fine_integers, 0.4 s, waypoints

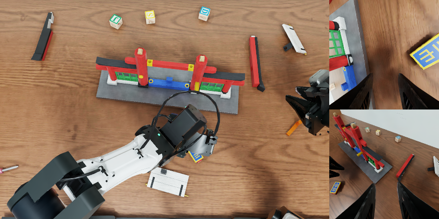R 307 -277 219, 67 56 -49, 64 -77 1, 34. L 266 -30 54, 42 -30 -85, -84 22 -49, 41. Camera 31 37 885, 33 -1 -94, 1 -100 1
30722,-27729,21859,-23076,-8422,-13472,3399,26569,-2992,5372,-16937,23213,-7653,4142

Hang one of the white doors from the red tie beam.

30733,-27732,21875,-23071,-8445,-13491,3494,21527,-3738,6376,-17788,24429,-5024,4196
